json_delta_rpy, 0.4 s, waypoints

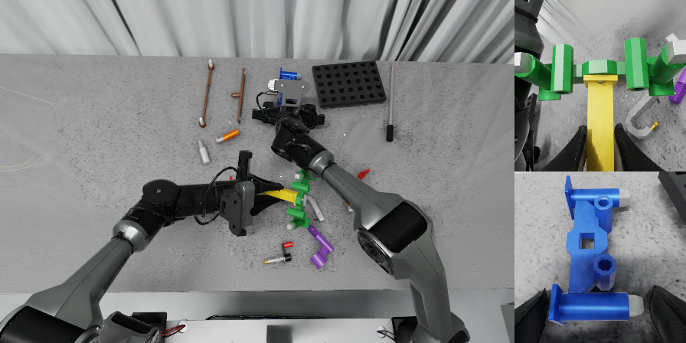R 528 -20 13, 76 -5 -65, -7 -100 0, 72. L 267 15 111, 18 -93 -31, -78 6 -63, 18. Camera 61 52 740, 37 0 -93, 2 -100 0

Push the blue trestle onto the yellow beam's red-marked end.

{"right": {"position": {"x": 0.0, "y": 0.2, "z": 1.0}, "rotation": {"roll": 0.4, "pitch": -0.1, "yaw": -0.3}, "grip": 0.13}, "left": {"position": {"x": 4.7, "y": 2.0, "z": -0.1}, "rotation": {"roll": -0.6, "pitch": 0.2, "yaw": 1.8}, "grip": 0.00}}
